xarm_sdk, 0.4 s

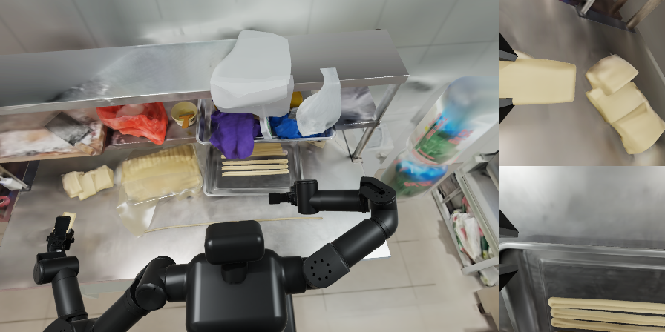R 421 -264 108, 50 -2 -87, 87 0 50, 27. L 306 746 128, 67 35 -65, 0 -88 -48, 34. Camera -159 -40 1373, 51 -2 -86, -6 -100 -1
right.set_servo_cartesian([421.4, -264.2, 108.1, 150.3, 0.8, 89.6])
right.set_gripper_position(213)
left.set_servo_cartesian([305.6, 745.5, 127.7, -143.9, -35.8, -23.3])
left.set_gripper_position(273)

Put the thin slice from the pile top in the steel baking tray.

right.set_servo_cartesian([421.5, -264.1, 108.2, 150.4, 0.8, 89.5])
right.set_gripper_position(218)
left.set_servo_cartesian([318.3, 683.8, 138.0, -143.8, -35.8, -31.5])
left.set_gripper_position(194)
